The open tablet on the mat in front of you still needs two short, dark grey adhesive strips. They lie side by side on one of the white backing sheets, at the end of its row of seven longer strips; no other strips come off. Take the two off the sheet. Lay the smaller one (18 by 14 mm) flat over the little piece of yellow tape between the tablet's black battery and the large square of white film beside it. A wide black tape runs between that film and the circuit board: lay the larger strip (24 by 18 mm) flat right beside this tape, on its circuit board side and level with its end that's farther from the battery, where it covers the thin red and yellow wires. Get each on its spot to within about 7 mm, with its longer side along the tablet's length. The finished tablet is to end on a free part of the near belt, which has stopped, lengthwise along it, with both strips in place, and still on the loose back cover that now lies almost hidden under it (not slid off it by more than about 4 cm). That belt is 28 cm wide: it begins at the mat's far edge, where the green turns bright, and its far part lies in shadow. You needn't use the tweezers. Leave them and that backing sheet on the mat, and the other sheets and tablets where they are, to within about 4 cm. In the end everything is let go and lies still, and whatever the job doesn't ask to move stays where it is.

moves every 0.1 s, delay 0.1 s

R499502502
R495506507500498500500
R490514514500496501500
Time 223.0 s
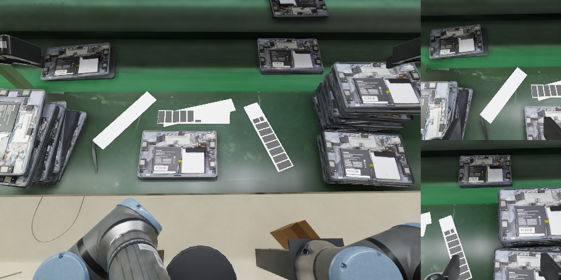C565 R593587330499589546600501500087 L413586328500587549600500501088

R483524524500493501500
R476534533499490501500
R471545540499487502500
R466556546499484502500
R462567548500482502500
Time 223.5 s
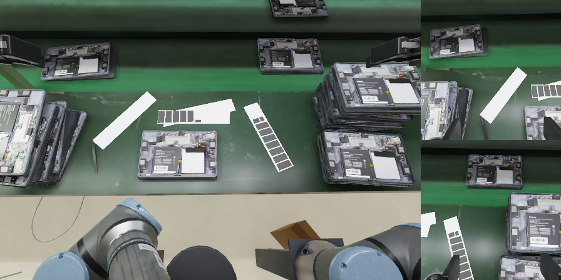C565 R587595338494589546600502508087 L413586328500587549600500501088

R459576549501480503500
R458585547501478503500
R458592542502476504500
R459597535503475504500
R460600527504474504500
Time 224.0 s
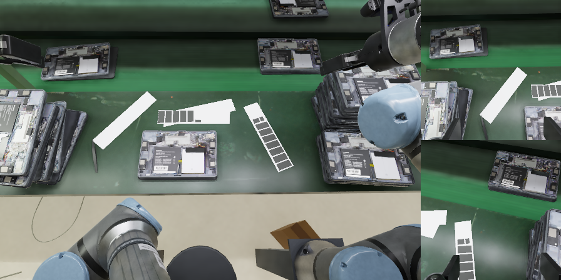C565 R575617352482588544595505529087 L413586328500587549600500501088

R463601517504473504500
R466600507505473504500
R469597497506473504500
R472592487507473505500
R475586479508474505500
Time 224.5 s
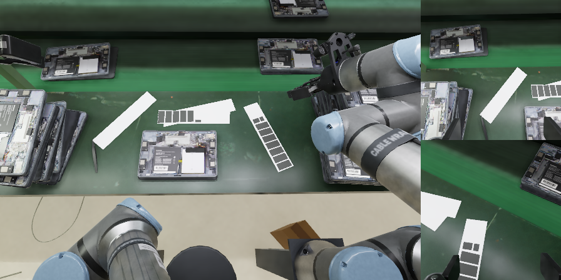C565 R564647358467585541583507555087 L413586328500587549600500501088

R478578471508475505500
R482569465509476505500
R484559462509477505500
R487550460508479504500
R489541460508481504500
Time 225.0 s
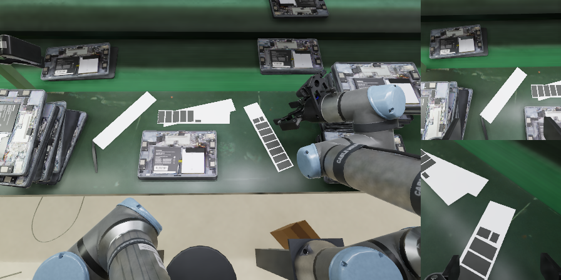C565 R557670350452580537566505575087 L413586328500587549600500501088

R491533462507484503500
R493525466506487503500
R495518472505489503500
R496512479504492502500
R498508487503495501500
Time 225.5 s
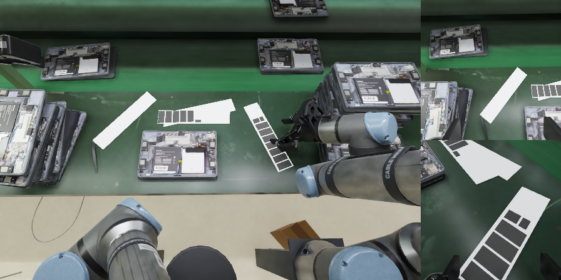C565 R555680339444576534553501585087 L413586328500587549600500501088

R499504492502497501500
R499502496
R500501498
hold
hold
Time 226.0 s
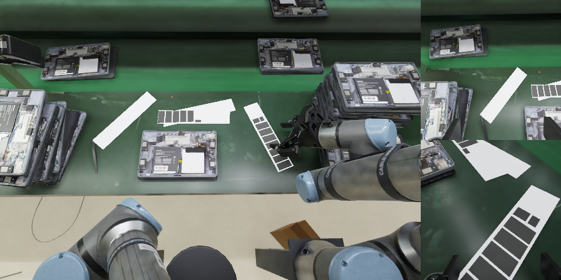C565 R554681336442574534550500587087 L413586328500587549600500501088

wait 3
L501501502
L503502509499503500500
L508506519497507500500
L514511533494512499500
L523517548492518500500
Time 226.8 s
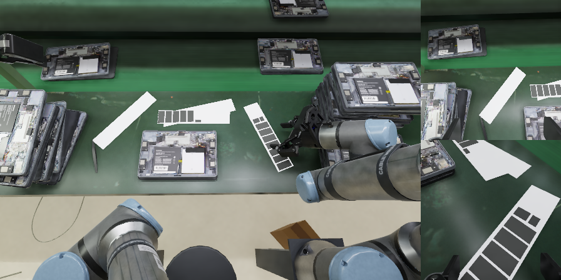C565 R554682336442574534550500587087 L413587329501588548600500498088

L536525563490522500500
L552536576488527501500
L571549587487531502500
L561541570490525502500
L580553573489527503500
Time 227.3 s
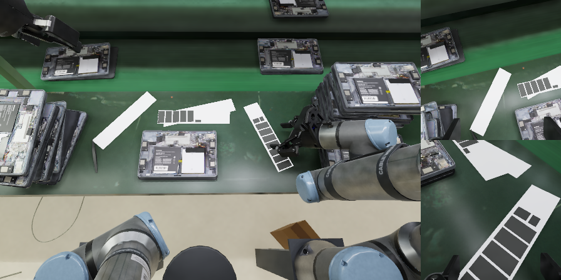C565 R554682336442574533550500587087 L425595348511592537597498475088

L601566573489529504500
L585556557491523504500
L609571557490527505500
L584555539493520504500
L610572538492524506500
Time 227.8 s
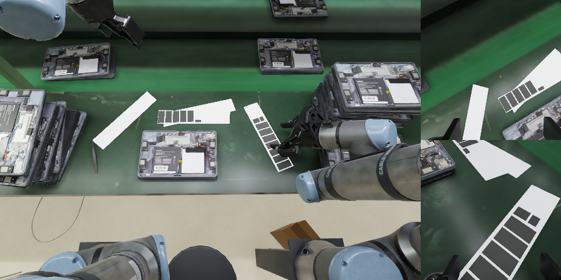C565 R554682336442574534550500587087 L451613368516596523587498450088

L586556526494518505500
L615575523493523507500
L590559514495518505500
L617579507494522507500
L590562503495517506500
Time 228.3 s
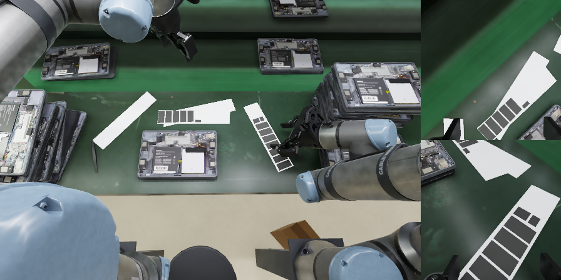C565 R554682336442574534550500587087 L480632376514598512574498432088

L614580493494521507500
L588562492496516506500
L608579481496520507500
L582561483497515505500
L597574471497518507500
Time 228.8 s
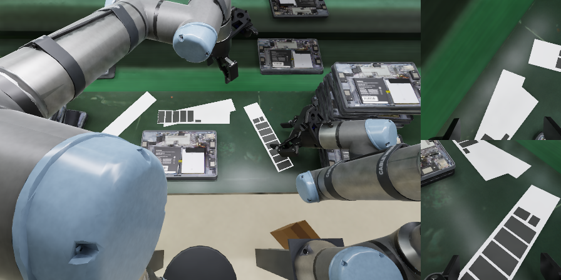C565 R554682336442574534550500587087 L510653375509599505559499419088

L602581462497519507500
L582566467498515506500
L581568462498515506500
L569560463498514505500
L555549468499511504500
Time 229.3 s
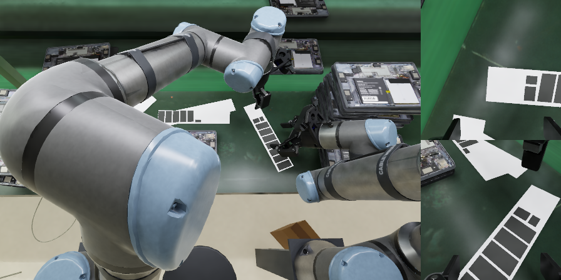C565 R554682336442574534550500587087 L537674365503600501545499410088

L539535477499508503500
L523521486500505502500
L513511492
L506506496
L503503498
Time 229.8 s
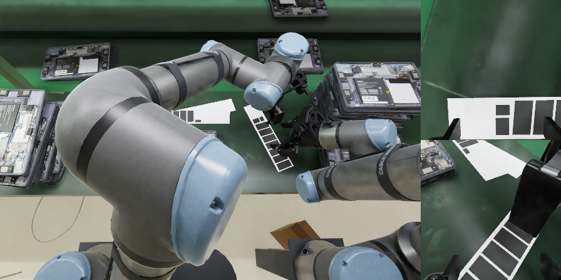C565 R554682336442574534550500587087 L548684358500600500537500407088

L502502500
hold
hold
hold
hold
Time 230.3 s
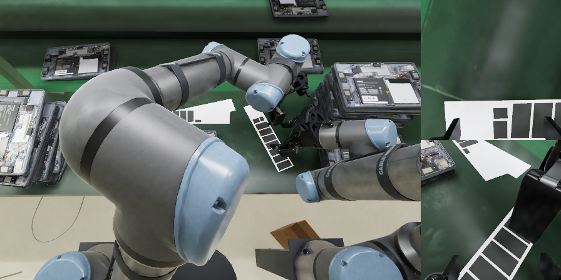C565 R554682336442574534550500587087 L549685358500600500537500407088

hold
R497505502500500500460 L500503500500500500460
R495509504500501500460 L501506499500500500460
R492513506500501500460 L501509499500500500460
R493511506 L501508499
R494512506500500500460 L501510499499501500460
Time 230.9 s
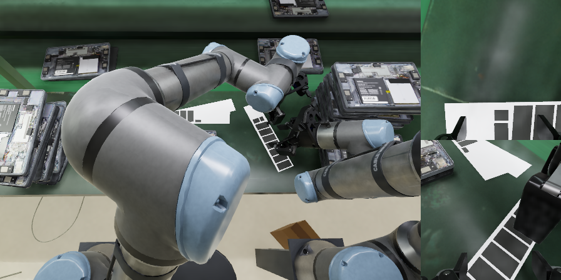C565 R553683337442574534550500586066 L549686358500600500537500407070

R494512505500500500460 L500510499499501500468
R495511505500500500460 L500510499499501500482
R496511504500500500460 L500509499500500500483
R496510503500500500465 L500509499500500500490
R497508502500500500480 L499508499
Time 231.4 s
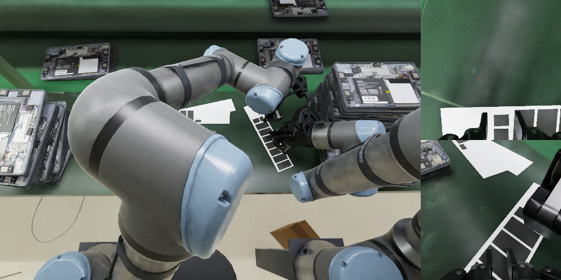C565 R552687339442574534550500586014 L549688358500600500536500407032

R498507502500500500492 L499506499
R499505501500500500493 L499505499
R500503501 L499503499
L499502499
L499502499
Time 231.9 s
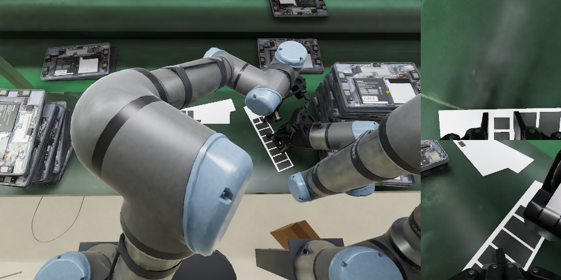C565 R551688339442574534550500586000 L549690358500600500536500407030

L499501499500500500471
L499501499500500500471
L500501499500500500471
hold
L500500499500500500481
